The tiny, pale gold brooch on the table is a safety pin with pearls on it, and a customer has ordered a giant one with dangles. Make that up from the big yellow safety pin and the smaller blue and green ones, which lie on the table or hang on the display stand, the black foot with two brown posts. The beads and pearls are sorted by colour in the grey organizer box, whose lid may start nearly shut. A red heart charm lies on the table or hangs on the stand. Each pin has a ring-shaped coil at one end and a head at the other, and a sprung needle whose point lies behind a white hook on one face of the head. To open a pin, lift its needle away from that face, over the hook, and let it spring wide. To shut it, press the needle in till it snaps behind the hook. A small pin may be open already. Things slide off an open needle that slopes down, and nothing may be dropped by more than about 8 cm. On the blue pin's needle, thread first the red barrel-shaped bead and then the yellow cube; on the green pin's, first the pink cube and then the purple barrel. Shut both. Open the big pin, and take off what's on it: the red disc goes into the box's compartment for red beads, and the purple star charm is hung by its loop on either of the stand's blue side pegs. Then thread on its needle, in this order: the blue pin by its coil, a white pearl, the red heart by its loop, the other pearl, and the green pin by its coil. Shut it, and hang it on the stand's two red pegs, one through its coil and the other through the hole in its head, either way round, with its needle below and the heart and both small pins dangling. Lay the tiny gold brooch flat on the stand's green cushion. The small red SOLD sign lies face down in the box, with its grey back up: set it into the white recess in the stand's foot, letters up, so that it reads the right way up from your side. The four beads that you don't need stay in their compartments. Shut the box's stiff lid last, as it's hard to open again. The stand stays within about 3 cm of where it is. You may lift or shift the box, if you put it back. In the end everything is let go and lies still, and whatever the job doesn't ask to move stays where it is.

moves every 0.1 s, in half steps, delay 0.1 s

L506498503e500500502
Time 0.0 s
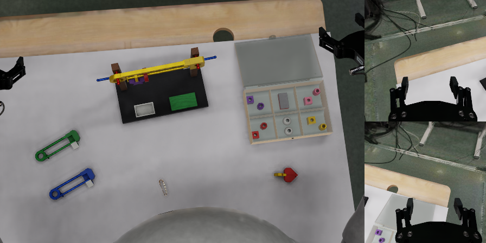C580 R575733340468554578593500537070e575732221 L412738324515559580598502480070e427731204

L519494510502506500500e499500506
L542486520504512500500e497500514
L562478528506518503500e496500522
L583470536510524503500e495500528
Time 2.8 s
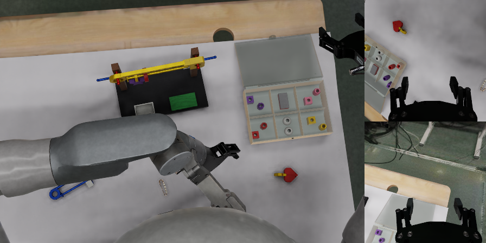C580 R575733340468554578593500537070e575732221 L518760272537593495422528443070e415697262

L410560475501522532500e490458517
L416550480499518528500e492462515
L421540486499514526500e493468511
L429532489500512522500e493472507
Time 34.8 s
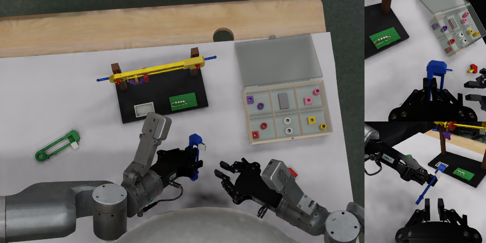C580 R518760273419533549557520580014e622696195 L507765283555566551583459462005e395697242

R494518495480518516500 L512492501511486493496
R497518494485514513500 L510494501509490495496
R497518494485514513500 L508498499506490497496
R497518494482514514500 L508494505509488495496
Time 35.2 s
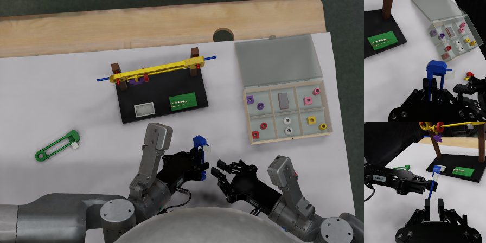C580 R516761273422528556562537569014e617699191 L509764283553560560585458467005e398702241

R495518493485512513500 L510498501507490495496
R501516494492506503500 L504500500504494498496
R503514492
R505514492 L498498504
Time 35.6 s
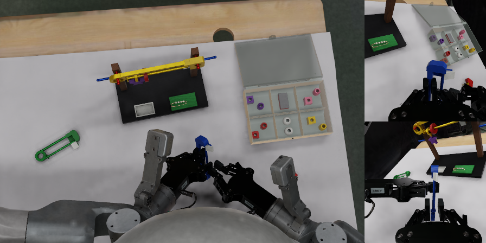C580 R515761273424526559564546562014e614702188 L510764282551556565585458470005e401705241

R505514494 L497498506
R505514494 L497498506
R505512494 L497498506
R505512494 L497498506
R505514494 L497498506
R505514492 L498498504
R505514492 L500498504
R505514494 L500498504
R505514494
R505514494
R505514494
R505514494
R505510494
R504506496
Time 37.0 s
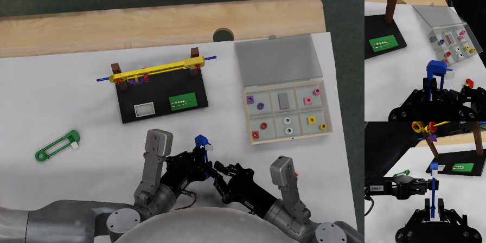C580 R515762273424527559564546561014e614702188 L510764283551556565585458470005e401705241

R502504498
R502504498
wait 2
R491506505496498500500
R483508510
R480504516498498500500
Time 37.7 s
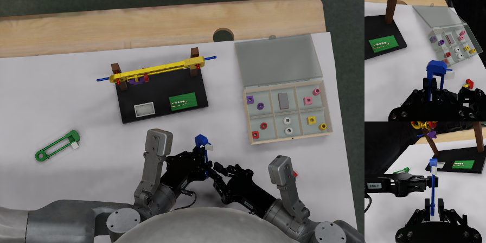C580 R514764273424529558564547561014e614702188 L510764283551556565585458470005e401705241

R487504511
R491502509
R491504507
R495504506500500500486
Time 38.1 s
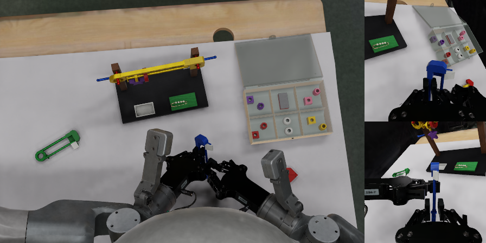C580 R512764275423529557563547561014e612705190 L510764283551556565585458470005e401705241

R498502502500500500486
R500500500500500500494
hold
hold
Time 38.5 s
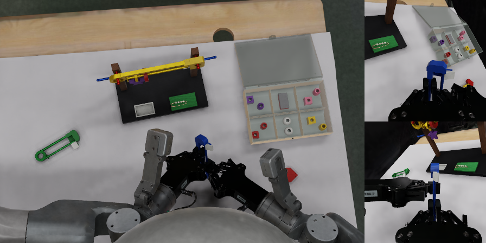C580 R511764275423529557563547561004e612706190 L510764283551556565585458470005e401705241

hold
R498502500503494494497
R496502500507488487497
R498500498513488487497
R498498498519490494497
R502496496521500506497
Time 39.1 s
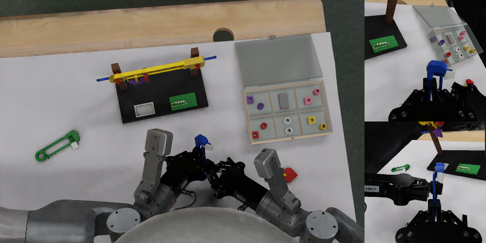C580 R511764275421530554562538569004e613706191 L510764283551556565586458470005e401705241

R506494497524510517497
R507498495516518524497
R506500497505522529498 L498504496
R504502496500514518514 L498502498
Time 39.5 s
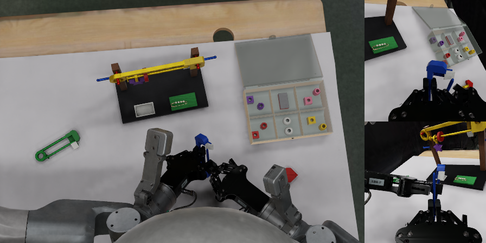C580 R512763275424512564563536569004e609708188 L510763283551556566585458470005e401705241

R500502498499504506509
R500500498500500500507
hold
hold
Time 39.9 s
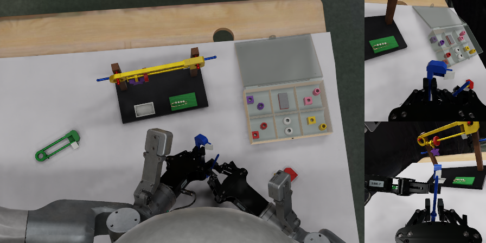C580 R512763274426508566564539566012e606709186 L510763283551556566586458470005e401705241

hold
hold
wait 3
R511500491
R520498484
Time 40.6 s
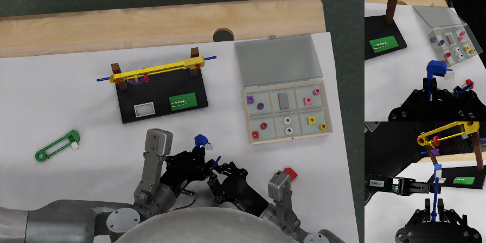C580 R513763274426508567564539566012e607709186 L510763283551556565586458470005e401705241

R520500480
R516500483
R513500487
R511500489
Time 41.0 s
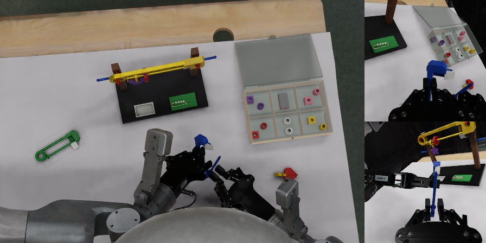C580 R516763271426508567564539566012e609706185 L510763283551556565586458470005e401705241

R511500491
R511500491
R511498491
R509498491
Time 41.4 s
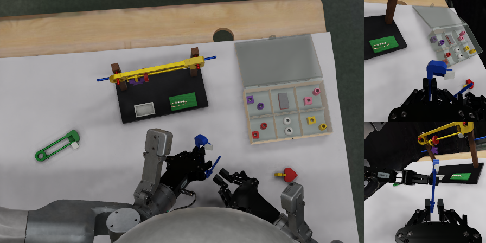C580 R518763269426508567564539566012e610704185 L510763283551556565586458470005e401705241

R505500494
hold
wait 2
R501500506500502502500e500502502
R504500520498504502500e501506508
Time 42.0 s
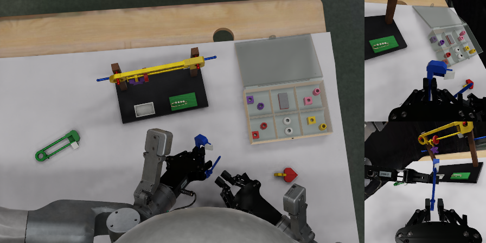C580 R519762269426508567564539566012e611703185 L510763283551556565586458470005e401705241

R508502539494508501500e502510516
R512502559492514503500e506512525
R515500574490518503500e507516533
R516500586487518505500e508518541
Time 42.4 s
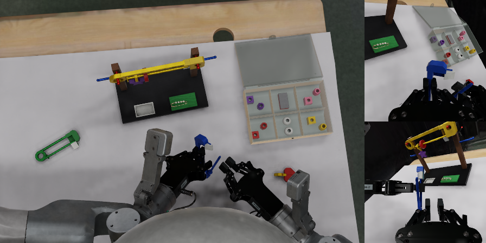C580 R522763278432511572569544558012e611705188 L510763283551556565586458470005e401705241

R519500596483520504500e507520549
R520500600480522504500e509520555
R516500600477520506500e510518561
R515502596476518504500e509516569
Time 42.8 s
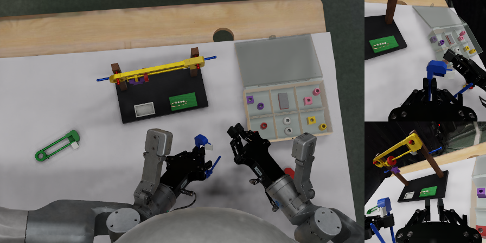C580 R527765297444521580575554538012e613709198 L510763283551556565586458470005e401705241

R511502592474518501500e511512573
R506500583470514501500e510506577
R501498570468510501500e512500580
R498496560466506497500e512494580
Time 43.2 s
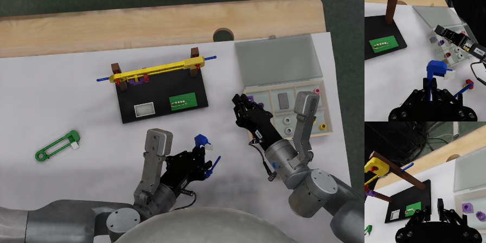C580 R530768313454539580577562514012e615711212 L510763283551556565586458470005e401705241

R494494544465502492500e512488580
R493486531467498491500e512482578
R494482516467494489500e513474576
R498476502467492487500e513468572
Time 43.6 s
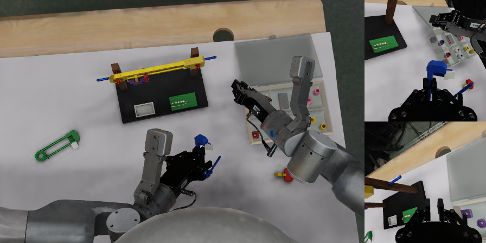C580 R529769319458563566581559495012e617708227 L510763283551556565586458470005e401705241

R503470492468488483500e511464567
R508464483470484481500e512460563
R512458477474482479500e512456558
R521454472478480478500e511454549
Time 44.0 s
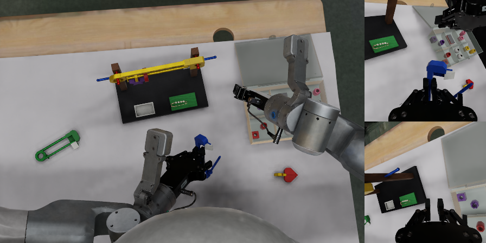C580 R530765315462582543588546488012e619701240 L510763283551556565586458470005e401705241

R525450470480478478500e512454543
R531450471482478478500e510454537
R535448473486478479500e509454531
R537448474488480479500e510456525
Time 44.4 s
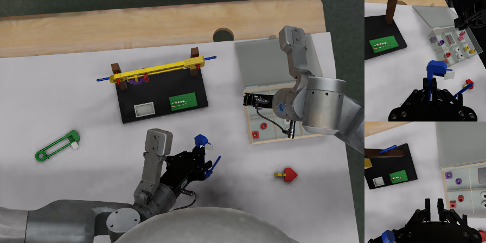C580 R536757306471593523595531496012e621692248 L510763283551556565586458470005e401705241

R536450477490480481500e508458521
R534454481494480483500e508462517
R532458485495484485500e507468511
R526464484493486487500e505468513
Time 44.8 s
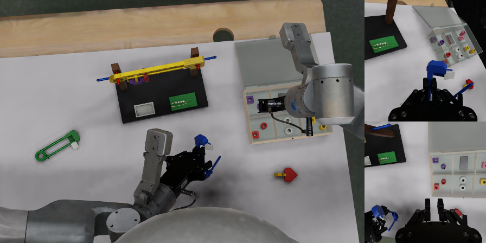C580 R543748301481597514598518508012e623685251 L510763283551556565586458470005e401705241

R524470484489490487500e500466522
R519472488485490488500e495470528
R517474490485492488500e493478529
R513476495485496488500e487490531
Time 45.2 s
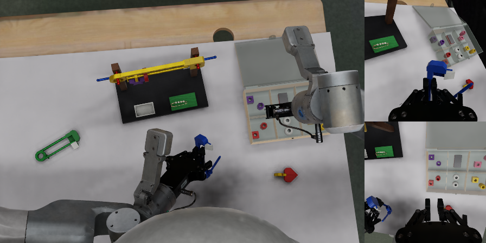C580 R546745299483597516598515514012e626681249 L510763283551556565586458470005e401705241

R509480495483498490500e485498531
R507482493483498490500e485500531
R509482493483498490500e485500531
R509482495483498490500e483500530
R509482495483498490500e483500530
R509482495483498490500e483500530
R509482495483498490500e483500530
R509482495483498490500e483500530
R509482495483498490500e483500530
R509482495483498490500e483500530
R509482495483498490500e483500530
R509482495483498490500e483500530
R509482495483498490500e483500530
R505528494508498503509
R511558489518496506509
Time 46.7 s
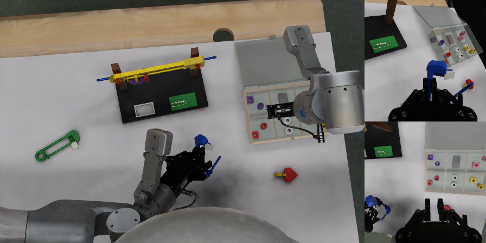C580 R546745300482597518598515516014e627680248 L510763283551556565586458470005e401705241

R518578476516496506506
R512550477506498503500
R512550479506498501500
R511560489516496504500
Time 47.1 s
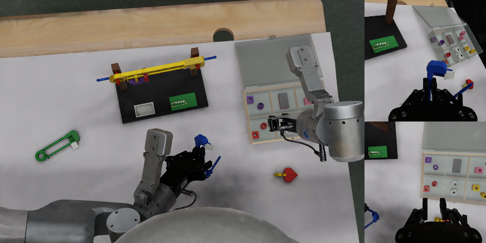C580 R548756298478593528597516520021e630679240 L510763283551556565586458470005e401705241

R517576476514496505500
R512550479
R510546485496502498500
R502546498
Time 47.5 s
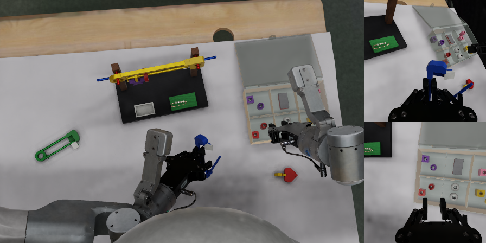C580 R550766295475590535596517524021e631678236 L510763283551556565586458470005e401705241

R500548498496500498500
R500538498
R498524500
R494510503486502495500
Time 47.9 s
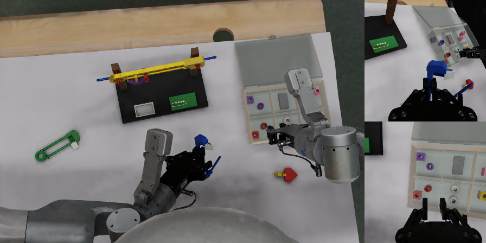C580 R550774296477591534596516523021e629683238 L510763283551556565586458470005e401705241

R489500509477504492500
R483490524483504492500
R488490523486504495500
R488492517486504495500
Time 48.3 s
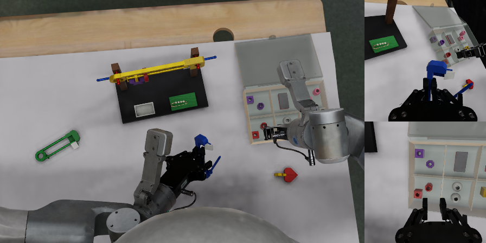C580 R549775296482596520597514519021e626687244 L510763283551556565586458470005e401705241

R490492519486504495500
R488492517486502495500
R492492517490502495500
R493496511
